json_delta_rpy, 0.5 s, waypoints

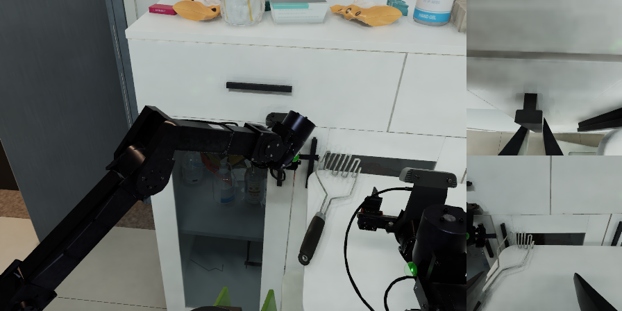R 245 -301 143, 100 1 -9, 0 -100 -7, 88. L 511 -100 32, 82 -5 -57, -5 -100 0, 13. Camera -338 -70 609, 82 9 -56, 11 -99 0

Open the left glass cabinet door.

{"left": {"position": {"x": -14.6, "y": 5.1, "z": 1.0}, "rotation": {"roll": 0.7, "pitch": 0.1, "yaw": -2.1}, "grip": 0.00}}
